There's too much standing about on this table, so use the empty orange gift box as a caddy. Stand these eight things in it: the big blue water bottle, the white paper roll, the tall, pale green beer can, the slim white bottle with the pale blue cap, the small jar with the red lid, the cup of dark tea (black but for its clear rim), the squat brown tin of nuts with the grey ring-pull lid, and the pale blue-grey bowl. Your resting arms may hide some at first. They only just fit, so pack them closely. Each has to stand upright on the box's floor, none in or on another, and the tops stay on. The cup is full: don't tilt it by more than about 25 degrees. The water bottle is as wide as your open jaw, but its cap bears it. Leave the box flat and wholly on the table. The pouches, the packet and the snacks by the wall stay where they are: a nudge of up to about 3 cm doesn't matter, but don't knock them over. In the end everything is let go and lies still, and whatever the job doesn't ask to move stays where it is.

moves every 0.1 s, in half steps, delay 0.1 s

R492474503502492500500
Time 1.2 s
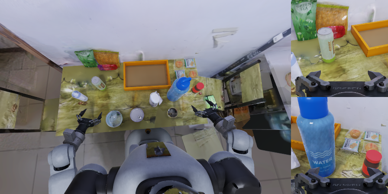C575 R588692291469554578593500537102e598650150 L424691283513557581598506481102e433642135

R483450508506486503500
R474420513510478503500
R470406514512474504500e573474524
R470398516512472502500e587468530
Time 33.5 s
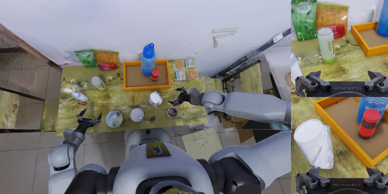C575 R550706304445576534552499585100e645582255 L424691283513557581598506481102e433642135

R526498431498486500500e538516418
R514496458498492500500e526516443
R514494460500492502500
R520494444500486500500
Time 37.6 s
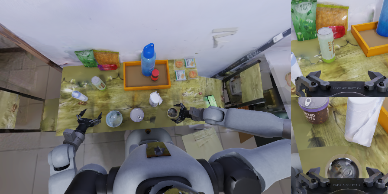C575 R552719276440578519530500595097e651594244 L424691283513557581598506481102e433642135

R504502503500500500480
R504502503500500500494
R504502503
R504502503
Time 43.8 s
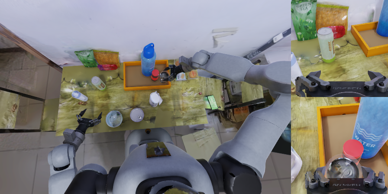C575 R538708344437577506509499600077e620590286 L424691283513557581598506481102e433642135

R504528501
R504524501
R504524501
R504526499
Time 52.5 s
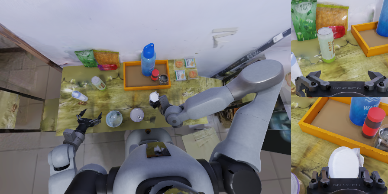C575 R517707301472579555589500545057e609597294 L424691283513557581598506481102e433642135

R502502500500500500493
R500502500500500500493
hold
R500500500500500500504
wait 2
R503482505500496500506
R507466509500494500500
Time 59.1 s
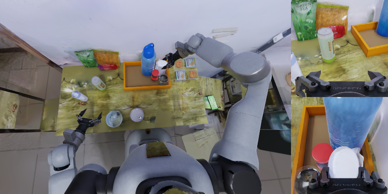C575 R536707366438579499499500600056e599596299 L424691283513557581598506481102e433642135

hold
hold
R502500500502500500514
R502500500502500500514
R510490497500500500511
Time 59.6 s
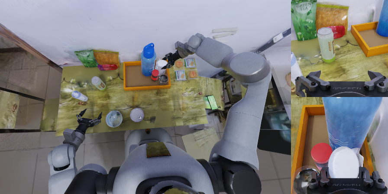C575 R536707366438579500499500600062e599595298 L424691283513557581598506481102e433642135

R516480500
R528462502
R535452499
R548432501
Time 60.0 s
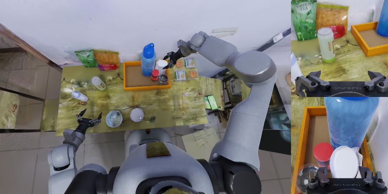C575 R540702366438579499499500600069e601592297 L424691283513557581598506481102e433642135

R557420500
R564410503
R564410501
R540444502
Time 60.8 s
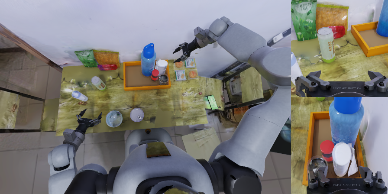C575 R554681366438579500499499600069e610581291 L424691283513557581598506481102e433642135

hold
hold
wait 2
L510510483497516506460
L521520469493530509460
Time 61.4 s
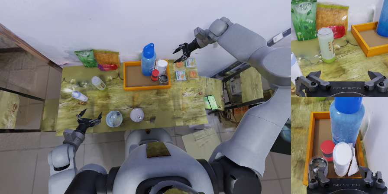C575 R554681366438579500499500600069e610581291 L425691283514557581597506478098e432641135

L518530458490536511460
L518530458492536513462e443440500
L518530458492536513474e449444503
L520528456492536513485
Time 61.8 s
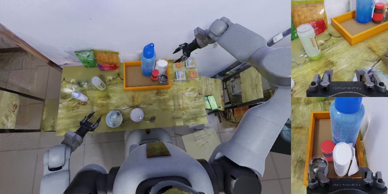C575 R554681366438579500499500600069e610581290 L430696274529563572588512454045e422631134

L518528458494536513500
L520528458496536514500
L520528458498536514500
L522528457498536514500
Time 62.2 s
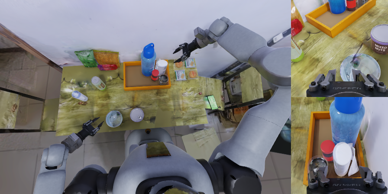C575 R554681366438579500499500600069e610581290 L434702266540568561571519432036e414623136

L524530455498536514500
L526528457498536514500
L524526459500532512500
L519522466501528510500
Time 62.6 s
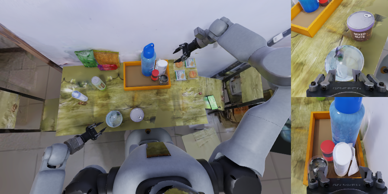C575 R554681366438579500499500600069e610581290 L438708257547573550549525417036e410618138

L516518472501522508500
L510510485499514504500
L510508485499510504500
L508508485501512504500
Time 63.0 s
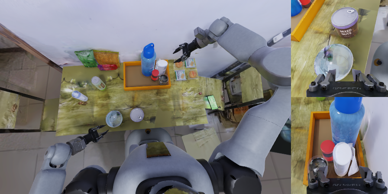C575 R554681366438579500499500600069e610581290 L441711252549575544536528411036e407616139

L510508485502512502500
L508508489502510502500
L506508489499508504500
L506508489499508504500
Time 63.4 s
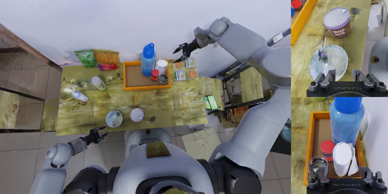C575 R554681366438579500499500600069e610581290 L442712249551576541528530409036e407615139

L507506491502508502500
L507504491502506502500
L503502494
hold
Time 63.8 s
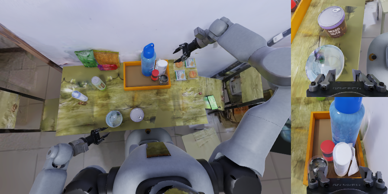C575 R554681366438579500499500600069e610581290 L443713247551577539524531408036e406615140

hold
hold
L516524512
L529542522
L527536520
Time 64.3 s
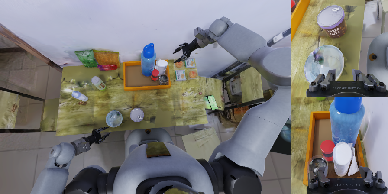C575 R554681366438579500499500600069e610581290 L445716249551577539523531408036e405616141

L520530515
L516530514
L514528512
L511522510
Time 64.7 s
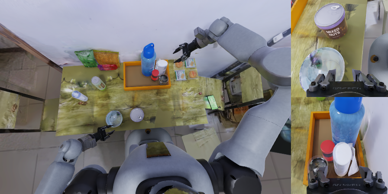C575 R554681366438579500499500600069e610581290 L450722252551577539523531408036e402621145

L509518509
L507516507
L503512506
L503512505
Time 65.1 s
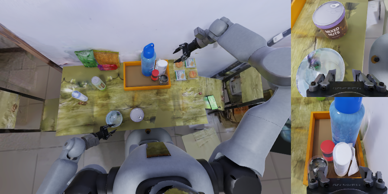C575 R554681366438579500499500600069e610581290 L452726253551577539523531408036e400624147

L503510506
L503510505
L503510506
L501508504500502500463
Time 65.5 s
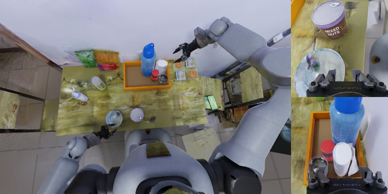C575 R554681366438579500499500600069e610581290 L453728254551577539523531408036e400626149

L498502502500502500464
L496502501500500500474
L498500500500500500494
hold
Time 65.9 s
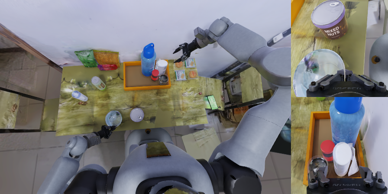C575 R554681366438579500499500600069e610581290 L453728254552577538523531408004e399626149

hold
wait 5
L501490506
L503478510500498500496
L513464538500496500496
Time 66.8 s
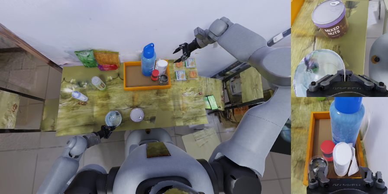C575 R554681366438579500499500600069e610581290 L452727255551577538523530408004e399627150

L526456560500494500496
L532456573504496499496
L535464567504496499496
L531470569502494498496
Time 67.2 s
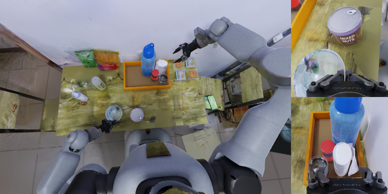C575 R554681366438579500499500600069e610581290 L456721266549577540528530409004e395631156

L526476548
L523480550502498500496
L526482558500496500496
L530474573502494498496
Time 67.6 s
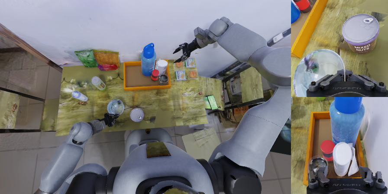C575 R554681366438579500499500600069e610581290 L460717277547578542532530410004e392637165

L521482549
L521484549502496500496
L524486560502494500496
L530480571502494500496
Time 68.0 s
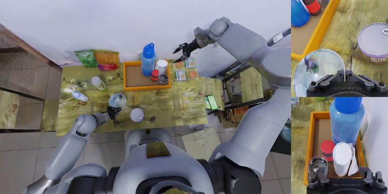C575 R554681366438579500499500600069e610581290 L464715288545577544536530411004e390644177

L521486549
L523486550502496498496
L524490560502494498496
L528484573502494500496
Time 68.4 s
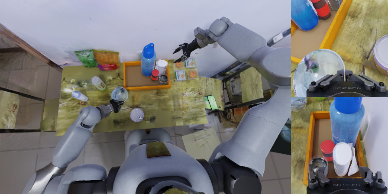C575 R554681366438579500499500600069e610581290 L468712299543577546540530413004e391653189

L519488551
L521488551502496500496
L524494560500492500496e658644526
L536484574501490494496e651618549
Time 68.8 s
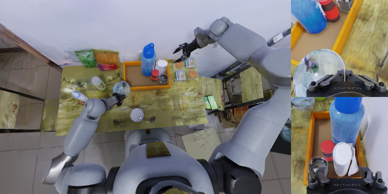C575 R554681366438579500499500600069e610581290 L472712310540578548542531414004e401665199

L523484556503494496496
L517490555502494498496
L522494562502492500496
L532492571502492498496
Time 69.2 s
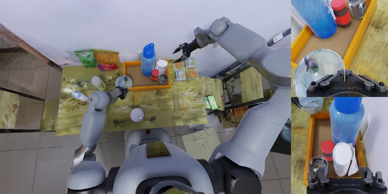C575 R554681366438579500499500600069e610581290 L476710322538577550547530417004e421680207

L523494550
L521496551500494500496
L522498562500492500496
L532496571500492498496
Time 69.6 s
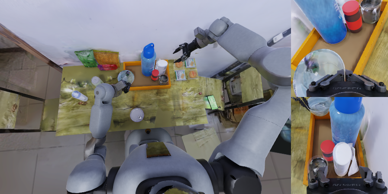C575 R554681366438579500499500600069e610581290 L481710334536577552551530420004e434685217

L517500551
L521500549500496498496
L518504557502494500496
L520502559502494500496
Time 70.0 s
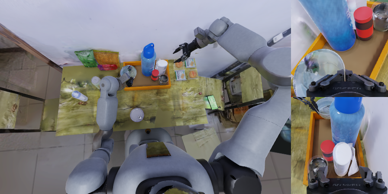C575 R554681366438579500499500600069e610581290 L484711345534577554555530422004e443686227

L515502538
L509500534502496500496
L510500532
L512498530502496500496
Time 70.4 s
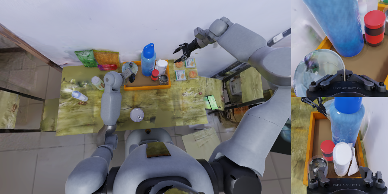C575 R554681366438579500499500600069e610581290 L487712353532577555558530424004e449685232

L507496525
L505496519
L502494516
L504494517502498500496
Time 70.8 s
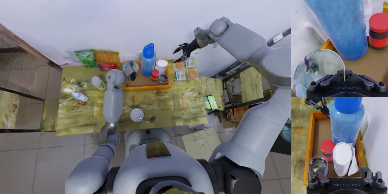C575 R554681366438579500499500600069e610581290 L488713356531577555559530425004e452684235

L506494517
L504494517
L502494516
L502494514
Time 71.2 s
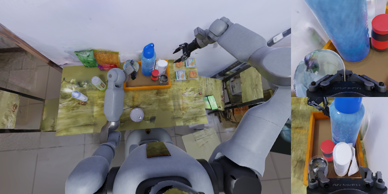C575 R554681366438579500499500600069e610581290 L489713359531577555559530425004e453684237

L503494508
L501492506
L501490506
L501490506
L501490504
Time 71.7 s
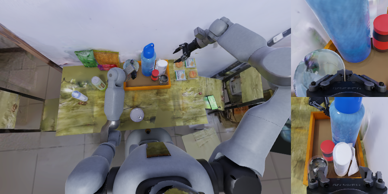C575 R554681366438579500499500600069e610581290 L489714359530577556559530425004e453684237

L501494504
L502496502
hold
hold
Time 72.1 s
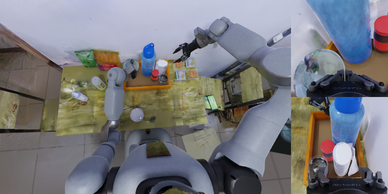C575 R554681366438579500499500600069e610581290 L489713360530577556559531426004e454684238

hold
L506506499
L512514498500498500496
L510536497
L505548497
L499548496
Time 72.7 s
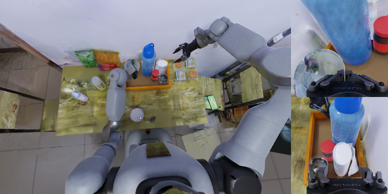C575 R554681366438579500499500600069e610581290 L491716360530576557560532426004e455684236

L499528496e487502494
L499524496e482500498
L496524497
L499526496
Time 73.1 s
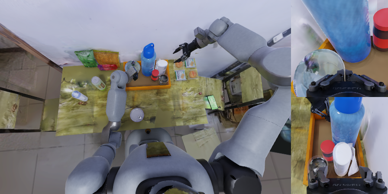C575 R554681366438579500499500600069e610581290 L491721360530576557560531427004e454685235

L499522496
L500518498
L498516498
L498518498
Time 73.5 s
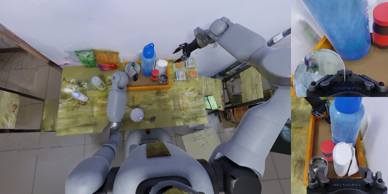C575 R554681366438579500499500600069e610581290 L491724360530577557560531426004e454685234

L498518498
L498514498e488500500
L499508496e486498500
L496506497
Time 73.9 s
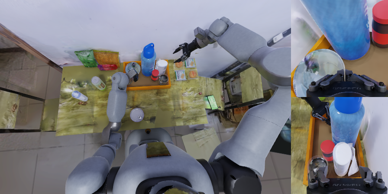C575 R554681366438579500499500600069e610581290 L491727360530577557560531426004e454685234

hold
hold
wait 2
L498502500498500500517
L498502500498500500517
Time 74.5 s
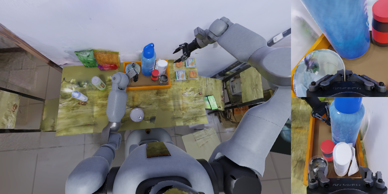C575 R554681366438579500499500600069e610581290 L491727360530577556560531426005e453685234

L498502498500500500514
L501506496498500500505
L500504498
hold
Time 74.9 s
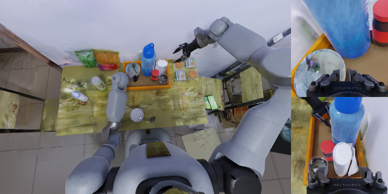C575 R554681366438579500499500600069e610581290 L491727360530577556560531426020e453685234

hold
L490476482
L481450465
L470420451
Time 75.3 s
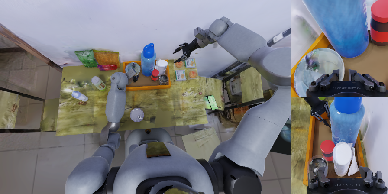C575 R554681366438579500499500600069e610581290 L490725357530578555560529426020e452685233

L468404443
L482434467
L495470493
hold
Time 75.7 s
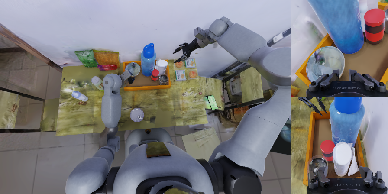C575 R554681366438579500499500600069e610581290 L485711349530577556560530426020e452686229

hold
hold
L498500469501502496540
L494498441499504492540
L493498453499504494540e473504462
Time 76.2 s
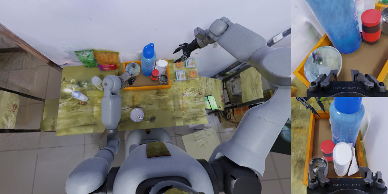C575 R554681366438579500499500600069e610581290 L485711345532577555560529425039e451687226

L492492456499502496540e467502465
L492494440499504494540
L492496426497506492529
L490496458499502496513e469498463
